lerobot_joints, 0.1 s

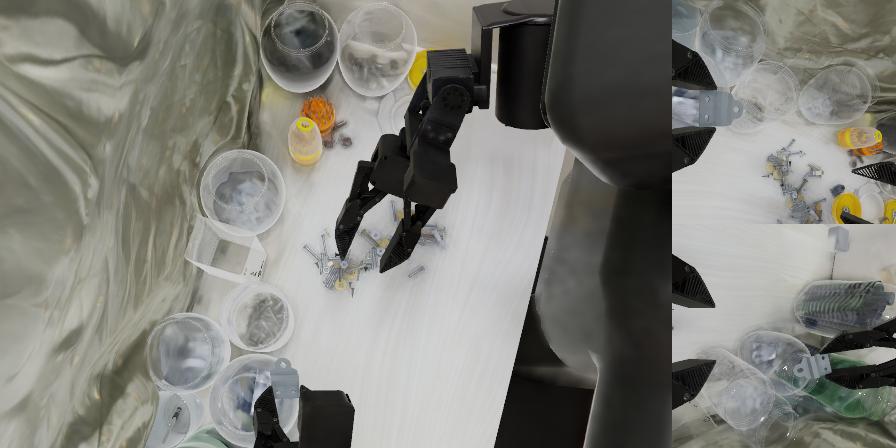R joints 34 -11 20 -130 49 6 66, 187 33 246, 14 71 -69, 98 0 20, 48. L joints 47 18 18 -138 -34 9 -66, 227 230 253, 35 -43 -83, -92 -30 -24, 34. Camera 183 169 1049, 6 -20 -98, -96 -29 0
{"right_j1.pos": 34.2, "right_j2.pos": -11.4, "right_j3.pos": 19.7, "right_j4.pos": -130.2, "right_j5.pos": 48.9, "right_j6.pos": 6.2, "right_j7.pos": 66.0, "right_grip.pos": 46, "left_j1.pos": 47.1, "left_j2.pos": 17.7, "left_j3.pos": 17.6, "left_j4.pos": -138.3, "left_j5.pos": -33.9, "left_j6.pos": 8.9, "left_j7.pos": -66.0, "left_grip.pos": 33}

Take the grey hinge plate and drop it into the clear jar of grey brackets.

{"right_j1.pos": 34.2, "right_j2.pos": -11.4, "right_j3.pos": 19.7, "right_j4.pos": -130.2, "right_j5.pos": 48.9, "right_j6.pos": 6.2, "right_j7.pos": 66.0, "right_grip.pos": 46, "left_j1.pos": 46.4, "left_j2.pos": 16.1, "left_j3.pos": 15.9, "left_j4.pos": -141.7, "left_j5.pos": -41.5, "left_j6.pos": 16.3, "left_j7.pos": -65.1, "left_grip.pos": 15}
